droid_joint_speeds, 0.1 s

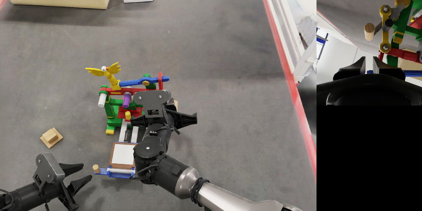R joints 54 109 -83 -72 60 80, 410 -48 226, 87 -20 -46, 6 95 -30, 13. L joints 11 82 -18 84 -49 -39, 264 186 99, 57 -65 -50, 76 65 1, 37. Camera 22 -23 795, 56 0 -83, 1 -100 0

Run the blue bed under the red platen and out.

[0.00, 0.00, 0.00, 0.00, 0.00, 0.00, 0.87, -0.23, 0.22, -0.05, -0.35, 0.06, 0.22, 0.58]
